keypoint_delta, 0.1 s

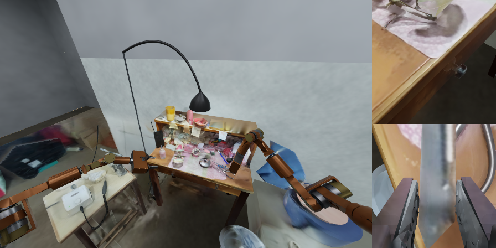R 296 656 505, -10 99 7, 56 0 83, 15. L -220 662 571, 79 49 36, 39 3 -92, 80. Base. Camera 875, 0 52 85, 100 0 0

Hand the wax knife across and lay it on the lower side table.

R458492478510501507489501484 L514489495491509489512510475
